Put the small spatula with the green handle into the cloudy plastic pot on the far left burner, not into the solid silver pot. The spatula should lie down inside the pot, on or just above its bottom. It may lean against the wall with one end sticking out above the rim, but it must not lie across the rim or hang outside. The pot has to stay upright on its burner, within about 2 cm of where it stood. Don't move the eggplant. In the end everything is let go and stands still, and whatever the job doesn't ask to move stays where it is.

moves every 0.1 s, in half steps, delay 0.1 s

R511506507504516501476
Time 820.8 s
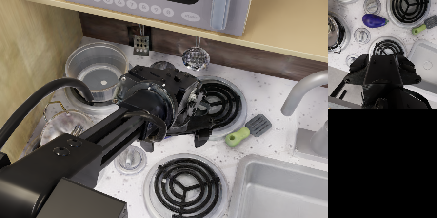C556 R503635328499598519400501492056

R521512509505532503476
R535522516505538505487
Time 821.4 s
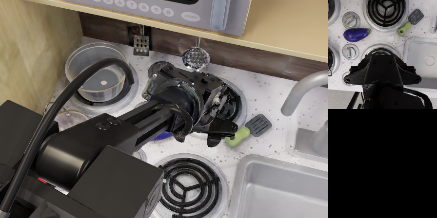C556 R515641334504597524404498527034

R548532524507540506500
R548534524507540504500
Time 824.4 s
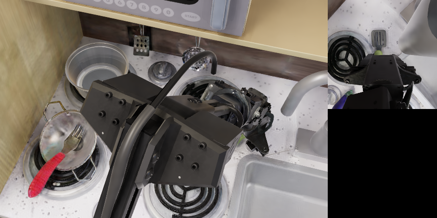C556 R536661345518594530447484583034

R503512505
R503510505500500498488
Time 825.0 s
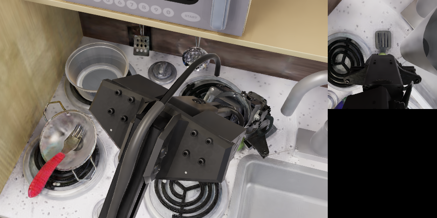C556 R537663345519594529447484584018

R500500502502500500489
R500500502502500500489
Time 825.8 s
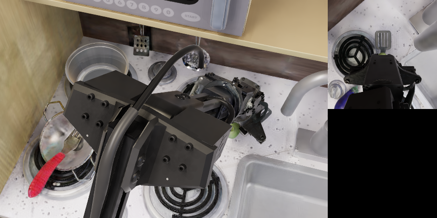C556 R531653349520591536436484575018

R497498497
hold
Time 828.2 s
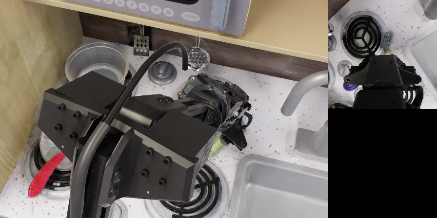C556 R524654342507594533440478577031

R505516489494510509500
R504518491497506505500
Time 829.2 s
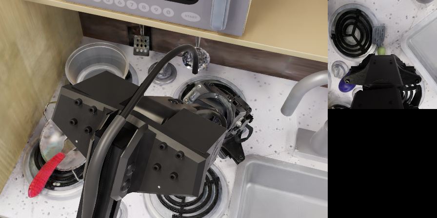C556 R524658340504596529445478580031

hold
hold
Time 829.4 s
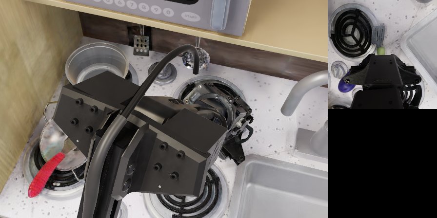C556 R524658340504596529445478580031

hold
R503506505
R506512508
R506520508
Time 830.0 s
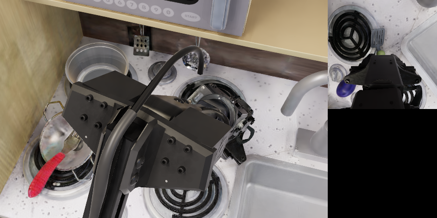C556 R525662341504596529445478581031

R501516506
R499510504500500500490
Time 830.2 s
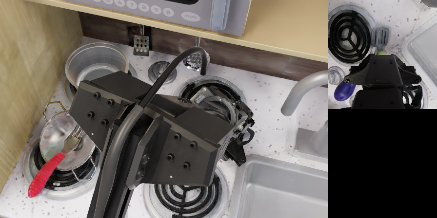C556 R525663342504596529445478581031

R497506503500500502490
R499502504500500500480
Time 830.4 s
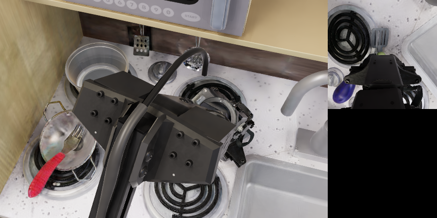C556 R525664342504596529446478581022

R498500501500498500484
R498500501500498500488
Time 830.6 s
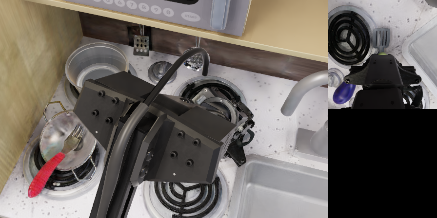C556 R525664342504596529445478581019

R498500501500500500488
R498500501500500500488
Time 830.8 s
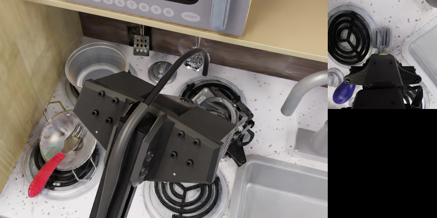C556 R525664342504596529445478581019

R498486500
R500470500
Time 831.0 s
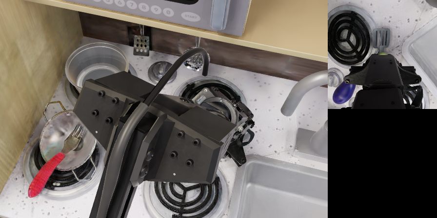C556 R525664342504596529445478581019

R486448509504488493490
R471430518509474486490
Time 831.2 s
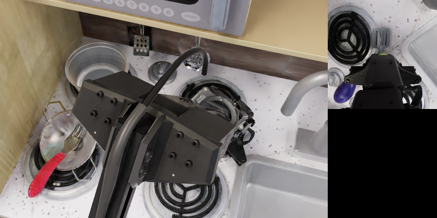C556 R526660343506595530444478580019

R476448515508480492490
R485482503500492498490
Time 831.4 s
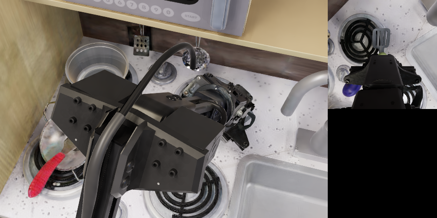C556 R524653346508593536436477574019

R493498494
R496502493
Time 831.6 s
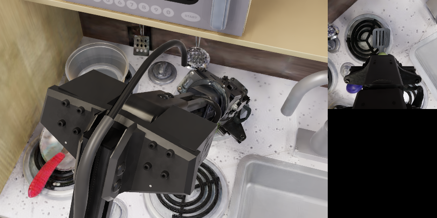C556 R523653346508593536436477573019

R495500495
R495500495
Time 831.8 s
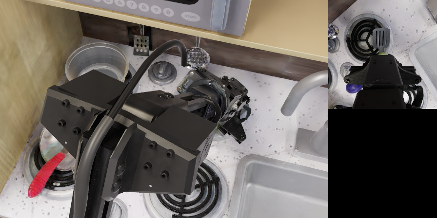C556 R523653346507593535436477573019

R497500495
hold
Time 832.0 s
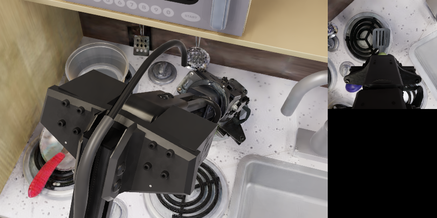C556 R523653345507594534436478573019

hold
hold
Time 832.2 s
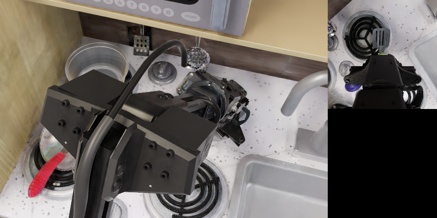C556 R523653345507594534436478573019

hold
hold
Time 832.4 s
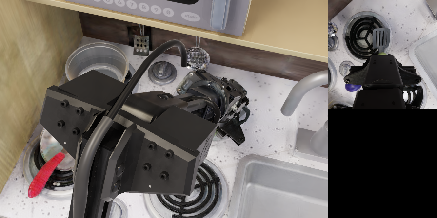C556 R523653345507594534436478573019

hold
R481490510503484495490
R462480520509470490490
R444474530511468488490
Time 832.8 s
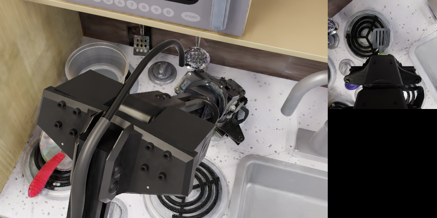C556 R520652346506593536428479566019

R435472532509474490490
R439474531509474490490
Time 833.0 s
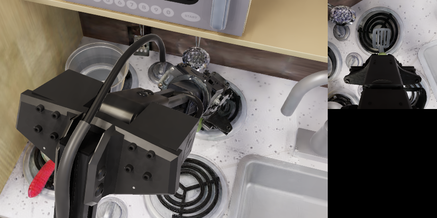C556 R513649349505592538422480559019

R441476533511476490490
R439478533509476488490
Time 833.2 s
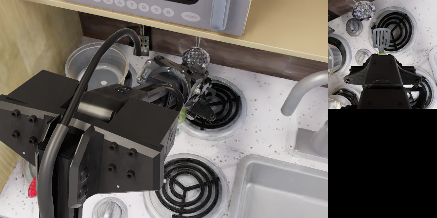C556 R507647352505591541417481552019

R437480532509474490490
R435480534509474490490
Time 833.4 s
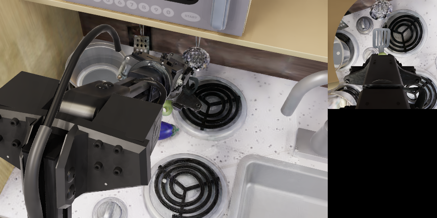C556 R501645355504590543412483544019

R436478536511476488490
R437478539511476488490
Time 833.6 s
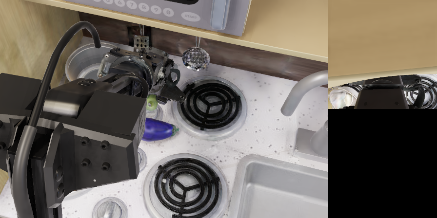C556 R495644357504590544408486536019

R436482538511474488490
R434484544513472487490
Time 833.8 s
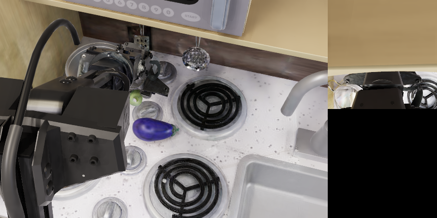C556 R489643359504589546404490528019

R446488537511478490490
R446494537511476488490
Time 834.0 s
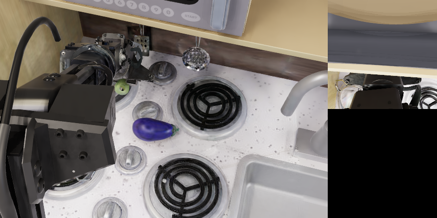C556 R483640363503586551402493519019

R444508538512470482490
R449522535509480490490
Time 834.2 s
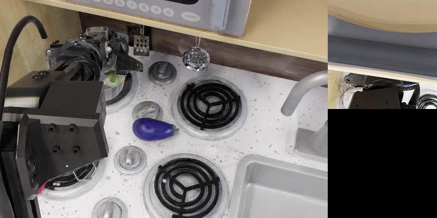C556 R478640367504584554400499509019

R457532527502492499490
R477542517498498501490
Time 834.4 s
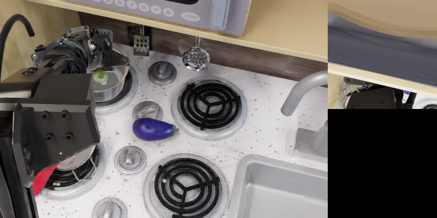C556 R474643369504584554400500507019

R487540511496498501490
R492530508
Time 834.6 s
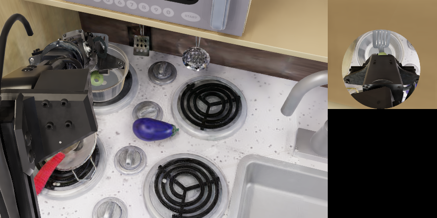C556 R473647369503585552400500506019

R495524505496500501490
R497522503494498501490
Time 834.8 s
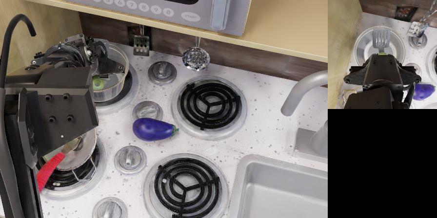C556 R473649370503586551400500506019

R497520503494498501490
R500520502494500501490
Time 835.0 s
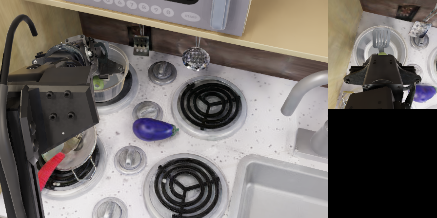C556 R473651370503587550400500506019

R500518500494500501490
R502520500494500501490
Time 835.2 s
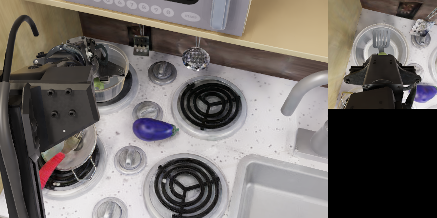C556 R473652370503588548400500506019

R502518500494500501490
R500514502
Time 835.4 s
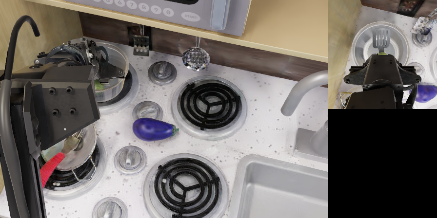C556 R472654369503589546400500505019

R500508502
R500504502
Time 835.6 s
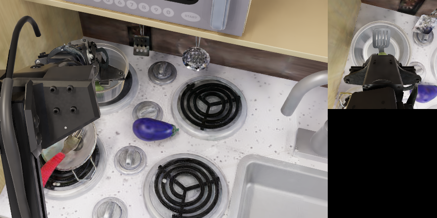C556 R472654369503589545400500505019

R501504502
R499504504
R499504504
hold
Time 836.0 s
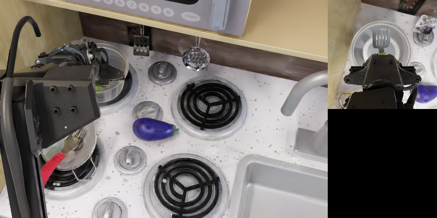C556 R472655369503589545400500505019

hold
hold
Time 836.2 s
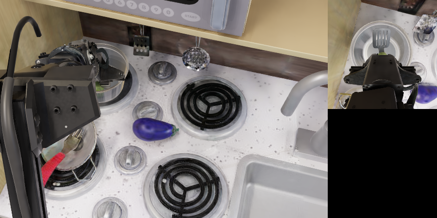C556 R472655369503589545400500505019

hold
R500500500500500500514
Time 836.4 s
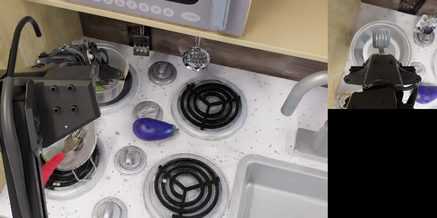C556 R472655370503589545400500505019

R500500500500500500508
R500498500500500500505
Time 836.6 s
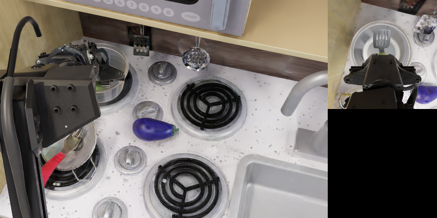C556 R472655370503589545400500505027

hold
hold
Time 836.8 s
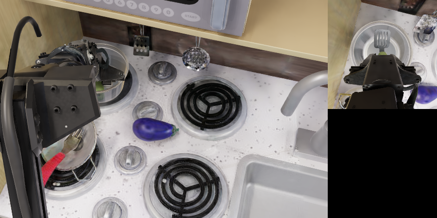C556 R472655370502589545400500505027

hold
R501482496
R502462490
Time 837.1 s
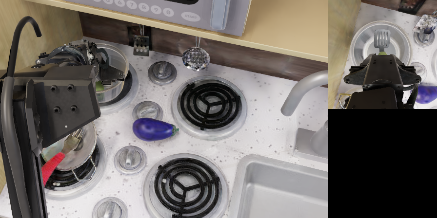C556 R472655369503590544400500505027

R502444474
R501424461
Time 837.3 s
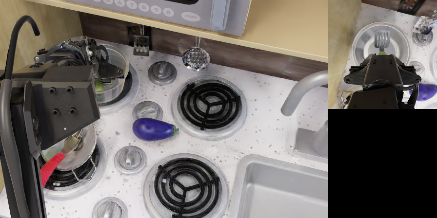C556 R473649369502589546400500505027

R502418437
R505414419
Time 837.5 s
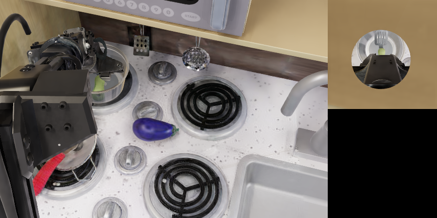C556 R473642363503589545400500506027

R504444448
R500478484
